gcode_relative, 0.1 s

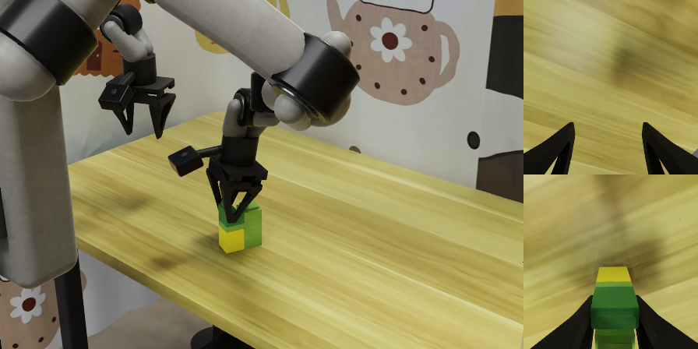R 323 -84 67, -15 8 -98, 43 90 1, 31. L 354 137 144, 0 -1 -100, -33 94 -1, 55. Camera -566 -865 685, 71 57 -42, 63 -78 0

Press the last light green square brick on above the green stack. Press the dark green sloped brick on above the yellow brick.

T1 G91 G1 X2.0 Y1.4 Z2.7 A0.3 B-0.3 C0.0 S50.5
T2 G91 G1 X0.0 Y0.0 Z0.0 A0.0 B0.0 C0.0 S56.1
